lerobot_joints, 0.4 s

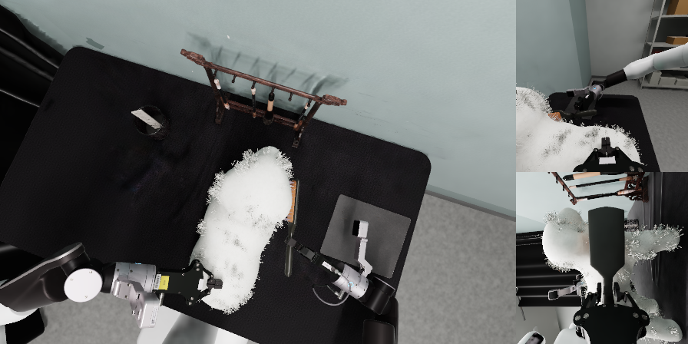R joints 45 47 -64 -57 114 63 55, 484 -158 186, 23 97 8, -6 10 -99, 23. L joints -33 49 35 -121 -46 40 -38, 355 -23 281, 15 -90 -41, -99 -16 -1, 0. Camera 570 -37 972, 6 2 -100, 35 -94 0
{"right_j1.pos": 44.9, "right_j2.pos": 46.9, "right_j3.pos": -63.6, "right_j4.pos": -56.7, "right_j5.pos": 114.1, "right_j6.pos": 63.5, "right_j7.pos": 55.3, "right_grip.pos": 33, "left_j1.pos": -33.1, "left_j2.pos": 48.5, "left_j3.pos": 34.7, "left_j4.pos": -120.9, "left_j5.pos": -46.5, "left_j6.pos": 39.8, "left_j7.pos": -37.9, "left_grip.pos": 0}

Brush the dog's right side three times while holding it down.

{"right_j1.pos": 33.6, "right_j2.pos": 60.5, "right_j3.pos": -65.2, "right_j4.pos": -81.6, "right_j5.pos": 128.3, "right_j6.pos": 42.9, "right_j7.pos": 45.5, "right_grip.pos": 0, "left_j1.pos": -33.0, "left_j2.pos": 48.7, "left_j3.pos": 35.3, "left_j4.pos": -120.8, "left_j5.pos": -46.3, "left_j6.pos": 40.8, "left_j7.pos": -37.7, "left_grip.pos": 0}
